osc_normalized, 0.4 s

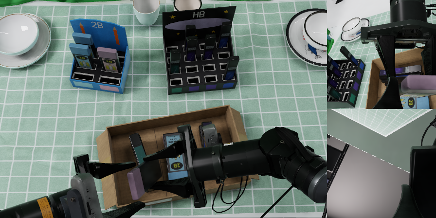R 160 22 202, -6 93 -36, -87 -22 -44, 44. L 122 59 252, 40 -83 -38, -87 -23 -43, 62. Camera 4 -2 851, 39 2 -92, 1 -100 -1

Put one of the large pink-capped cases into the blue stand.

[0.001, 0.001, 0.002, 0.000, 0.000, 0.000, 1.00, -0.004, -0.001, -0.001, 0.003, 0.000, 0.003, -0.24]
